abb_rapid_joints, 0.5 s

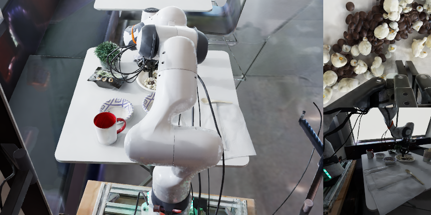R joints 4 56 13 -75 -13 130 -5, 714 173 20, -2 2 -100, -43 90 3, 7. Camera -565 -30 1063, 71 8 -70, 13 -99 1
MoveAbsJ [3.7,56.3,13.0,-75.4,-12.5,129.9,-5.1], vmax, fine, tool0;
g_MoveTo 6.8;

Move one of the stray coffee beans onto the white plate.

MoveAbsJ [4.3,56.5,12.8,-74.7,-14.0,129.9,-4.4], vmax, fine, tool0;
g_MoveTo 0.0;
